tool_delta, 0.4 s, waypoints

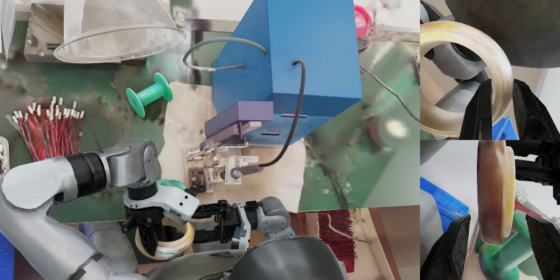R 199 781 -43, -99 5 -11, -12 -60 79, 49. L 135 742 -75, 27 46 -85, -55 -65 -53, 16. Camera 852, 29 94 15, 95 -30 0

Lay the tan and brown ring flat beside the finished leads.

R502500490500499498501 L490505498501500501484
